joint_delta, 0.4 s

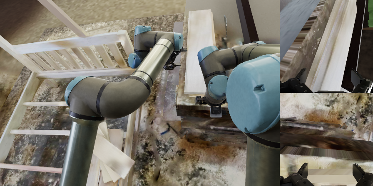R joints 90 -66 106 30 94 -168, 465 -188 31, 33 -6 -94, 19 98 0, 87. L joints 61 -31 44 24 123 -66, 747 -124 90, 32 -80 -50, 18 -47 86, 87. Camera 13 11 861, 58 13 -80, -10 -97 -23

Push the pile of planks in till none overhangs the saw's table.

R501479495524500501501 L500500500500500500501
